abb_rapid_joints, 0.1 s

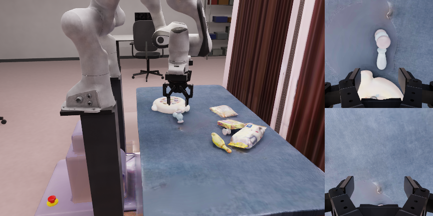R joints -27 36 43 -137 119 207 -50, 351 -217 184, 0 0 -100, -96 29 0, 70. L joints -56 25 18 -141 -28 165 23, 393 -3 194, 2 -1 -100, -98 -17 -2, 52. Camera 167 -1289 603, 10 92 -38, 99 -11 0
T_ROB_R: MoveAbsJ [-27.0,36.4,43.0,-137.3,119.1,207.5,-50.0], vmax, fine, tool0;
T_ROB_R: g_MoveTo 69.8;
T_ROB_L: MoveAbsJ [-56.2,25.3,18.3,-141.1,-28.3,164.6,22.8], vmax, fine, tool0;
T_ROB_L: g_MoveTo 51.7;

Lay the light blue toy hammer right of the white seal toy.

T_ROB_R: g_MoveTo 70.0;
T_ROB_L: MoveAbsJ [-57.2,23.7,19.6,-142.0,-26.8,162.6,22.1], vmax, fine, tool0;
T_ROB_L: g_MoveTo 52.1;
